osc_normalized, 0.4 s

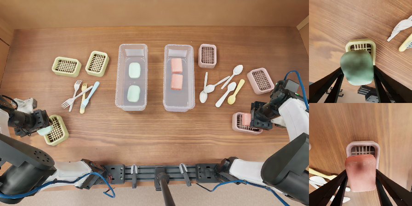R 210 -402 66, -2 -10 -99, -97 23 -1, 58. L 194 486 84, 3 3 -100, 40 -92 -1, 62. Camera 63 26 786, 30 -1 -95, -1 -100 0

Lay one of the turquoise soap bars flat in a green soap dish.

[-0.005, 0.003, -0.079, 0.003, 0.003, -0.003, 0.10, -0.008, -0.002, -0.078, -0.001, 0.003, 0.000, 0.10]
